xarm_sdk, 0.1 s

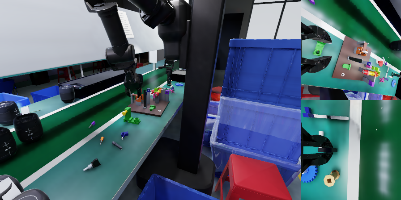R 204 -602 36, -5 0 -100, 3 -100 0, 13. L 146 260 193, 24 -52 -82, -91 -42 0, 44. Camera -341 1039 533, 40 -83 -38, -90 -43 0
right.set_servo_cartesian([204.5, -601.8, 36.1, -179.7, 2.6, 1.5])
right.set_gripper_position(107)
left.set_servo_cartesian([146.2, 259.8, 192.5, -179.8, -34.8, -65.3])
left.set_gripper_position(353)

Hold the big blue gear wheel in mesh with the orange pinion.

right.set_servo_cartesian([204.4, -601.8, 36.0, -179.7, 2.6, 1.4])
right.set_gripper_position(0)
left.set_servo_cartesian([146.0, 259.9, 192.3, -179.8, -34.9, -65.3])
left.set_gripper_position(366)
